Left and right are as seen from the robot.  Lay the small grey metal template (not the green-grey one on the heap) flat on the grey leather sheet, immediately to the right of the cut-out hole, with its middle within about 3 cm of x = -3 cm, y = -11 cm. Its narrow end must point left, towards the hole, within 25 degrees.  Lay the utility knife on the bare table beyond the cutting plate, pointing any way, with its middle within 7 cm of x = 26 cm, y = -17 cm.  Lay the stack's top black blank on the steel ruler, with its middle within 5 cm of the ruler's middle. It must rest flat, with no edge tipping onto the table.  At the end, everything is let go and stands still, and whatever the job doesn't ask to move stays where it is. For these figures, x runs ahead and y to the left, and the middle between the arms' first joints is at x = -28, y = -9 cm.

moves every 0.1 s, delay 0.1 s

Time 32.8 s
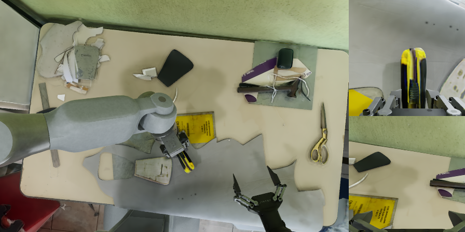C587 R555683219481557580598502522102e541644073 L507717224527587458416500446034e415598241

L504493526500472500490
L505493526500470500490
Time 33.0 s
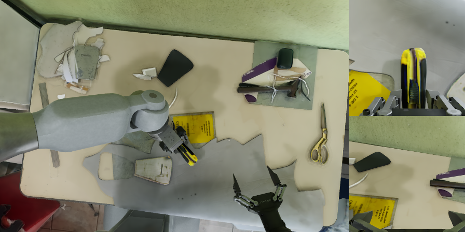C587 R555683219481557580598502522102e541644073 L508715230534587464428500430034e410598240

L505494525500469500490e477497498
L505495524500470499490e482497498
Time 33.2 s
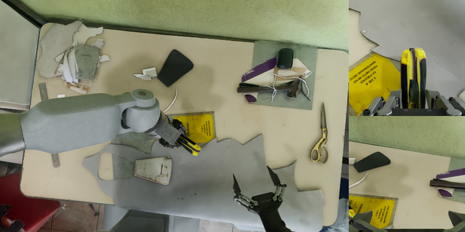C587 R555683219481557580598502522102e541644073 L509714237542587473447500415034e404598240

L503496526501470500490
L503497528500469500490
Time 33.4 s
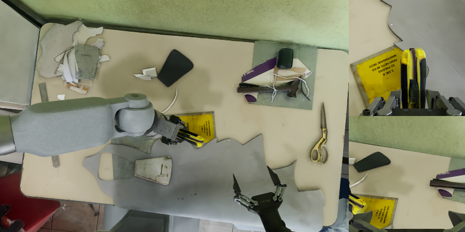C587 R555683219481557580598502522102e541644073 L510713243547587484468500405034e400598239

L506497526499470499490e492506498
L505499528499470500490e499504499
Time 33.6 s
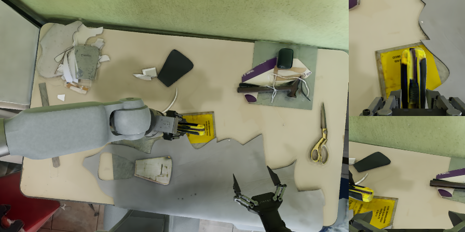C587 R555683219481557580598502522102e541644073 L511712249550587496492500400034e397600239

L503500532501471501490
L506500533501470500490
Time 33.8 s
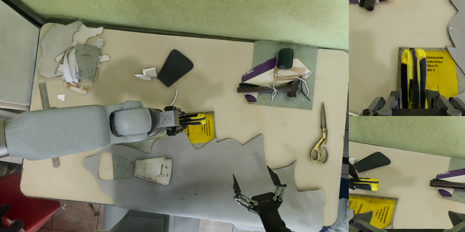C587 R555683219481557580598502522102e541644073 L512712256549587507515500401034e397602239

L506500535500469500490e512510501
L507499539500469499490e521502503
